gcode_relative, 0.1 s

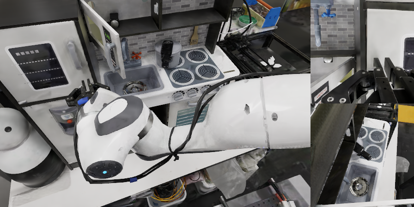R 569 551 705, 98 8 -19, -8 100 1, 12. Camera 66 474 1151, 61 -19 -77, -30 -95 0

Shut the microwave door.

G91 G1 X-5.8 Y-14.2 Z19.5 A-0.1 B0.4 C-1.4 S15.1
